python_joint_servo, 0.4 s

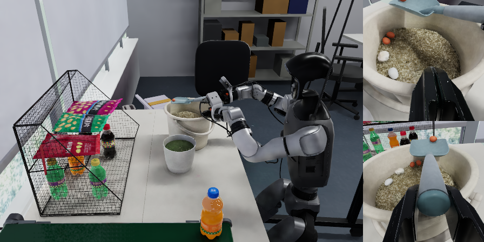R joints -5 -57 -29 -11 62 34 21, 335 -290 196, 95 26 -15, 25 -96 -8, 24. L joints -76 3 -34 13 -58 52 23, 350 -172 185, 60 -71 -38, -76 -65 1, 0. Camera 307 948 746, 11 -88 -47, -99 -12 0
right.servo_j([-0.081, -0.996, -0.513, -0.191, 1.080, 0.591, 0.361])
right.gripper.move(0.024)
left.servo_j([-1.330, 0.058, -0.596, 0.225, -1.011, 0.912, 0.403])
left.gripper.move(0.000)

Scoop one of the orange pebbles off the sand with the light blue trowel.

right.servo_j([-0.058, -0.973, -0.529, -0.222, 1.038, 0.523, 0.388])
right.gripper.move(0.000)
left.servo_j([-1.314, 0.064, -0.613, 0.230, -1.014, 0.928, 0.396])
